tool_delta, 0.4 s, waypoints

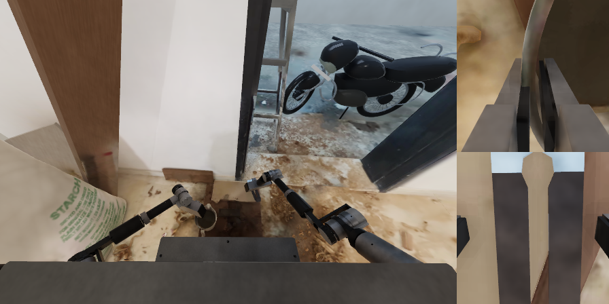R 178 989 484, -7 97 25, 96 0 27, 63. L -177 929 285, 15 99 -7, 91 -17 -39, 4. Base. Camera 1020, 0 77 63, 100 0 0

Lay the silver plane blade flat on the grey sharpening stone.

R500500502500500499499 L500500500500500500496 B500500500
